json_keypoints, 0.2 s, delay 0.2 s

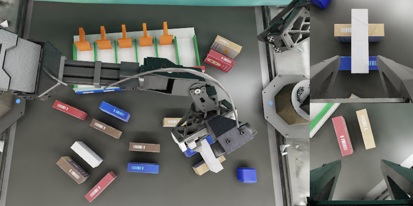R 154 -295 215, 29 33 -90, 75 -67 0, 44. L -125 -157 137, -55 -31 -78, -51 86 1, 39. Camera -137 -3 677, 21 -3 -98, 1 -100 4
{"right": {"points": [119.0, -334.6, 322.8, 130.3, -273.6, 215.2, 177.9, -316.2, 215.1]}, "left": {"points": [-59.6, -119.8, 230.3, -140.4, -131.8, 137.4, -110.2, -182.9, 136.8]}}

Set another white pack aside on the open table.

{"right": {"points": [118.9, -334.5, 322.7, 130.5, -273.9, 215.1, 177.5, -316.0, 215.0]}, "left": {"points": [-64.6, -121.5, 218.7, -145.0, -133.1, 125.5, -114.5, -184.4, 124.7]}}
